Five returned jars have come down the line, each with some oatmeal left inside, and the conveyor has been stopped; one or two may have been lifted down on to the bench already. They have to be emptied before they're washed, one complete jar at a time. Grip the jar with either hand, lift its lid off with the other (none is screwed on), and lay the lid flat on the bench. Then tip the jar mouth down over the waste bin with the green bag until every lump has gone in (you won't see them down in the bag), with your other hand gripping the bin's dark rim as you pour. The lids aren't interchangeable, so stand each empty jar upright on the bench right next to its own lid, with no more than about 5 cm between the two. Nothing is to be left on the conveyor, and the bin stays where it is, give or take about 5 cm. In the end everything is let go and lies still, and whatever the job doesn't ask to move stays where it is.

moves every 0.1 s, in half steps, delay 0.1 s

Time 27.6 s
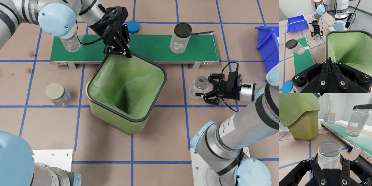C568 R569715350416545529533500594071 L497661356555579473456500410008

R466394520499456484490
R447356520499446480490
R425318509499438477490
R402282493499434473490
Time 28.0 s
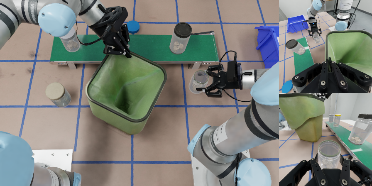C568 R565704352415550515517500599071 L497661356555579473456500410008

R384254468501430471490
R404302467500446478490
R396292443503446478490
R392288420505448479490
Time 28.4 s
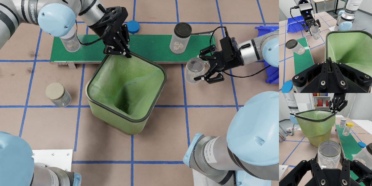C568 R554679351420559492490500600071 L497661356555579473456500410008

R415332429504460483490
R412326412504460483490
R417336401504462483490
R427348398505466486490
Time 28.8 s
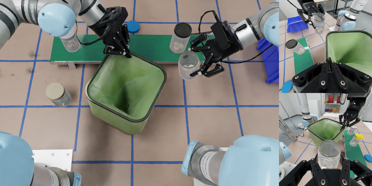C568 R542657342427565478472500596071 L497661356555579473456500410008

R442376411504472488490
R461414437503480492490
R477448460503488495490
R488472479502494497490
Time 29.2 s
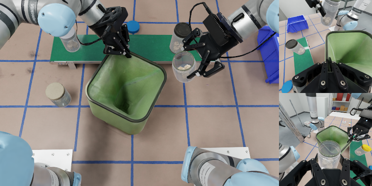C568 R535642332433569471460500592071 L497661356555579473456500410008

R495486489
R498492496
R499496497
hold
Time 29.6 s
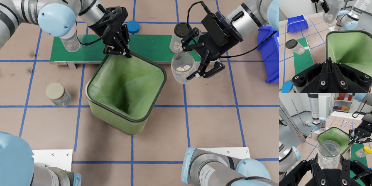C568 R534639330435569470458500591071 L497661356555579473456500410008

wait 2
R485498497498498506490
R444494483491490520490
R389484467483484542490
R333472450472478561490
